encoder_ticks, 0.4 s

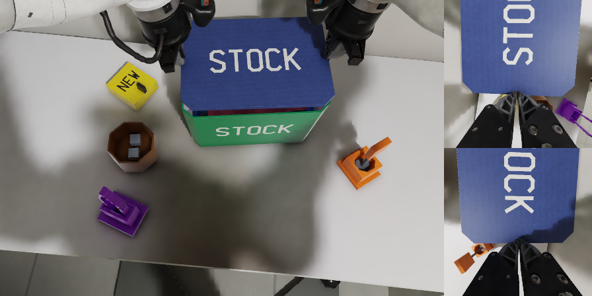R joints 14 -67 -29 -55 35 16 75, 543 -146 189, -2 13 -99, 99 13 0, 0. L joints -29 -67 47 -74 -63 34 -55, 509 131 190, 3 -13 -99, -99 -16 -1, 0. Camera 88 12 787, 39 4 -92, 9 -100 0
2210,1283,1722,1422,2446,2234,2899,0,1723,1287,2585,1206,1328,2432,1421,0

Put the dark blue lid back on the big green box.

2195,1280,1723,1416,2446,2227,2882,0,1741,1286,2583,1202,1325,2433,1435,0
